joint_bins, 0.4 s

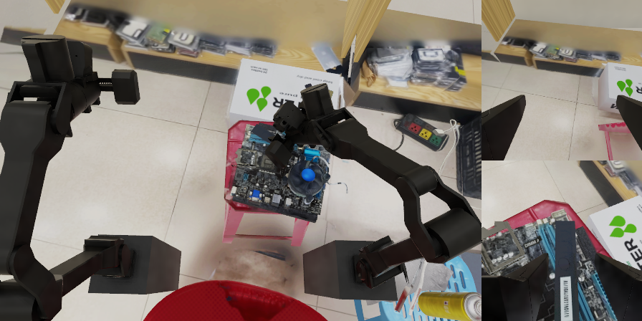R joints 26 94 54 -14 -18 -24, 335 -81 75, 36 53 -77, 83 -56 0, 44. L joints -1 70 74 -44 -1 0, 354 304 279, 77 2 -64, 1 -100 -2, 86. Camera -36 11 840, 35 0 -94, 2 -100 1

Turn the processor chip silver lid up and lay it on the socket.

102 141 162 111 133 138 146 128 128 128 128 128 128 255
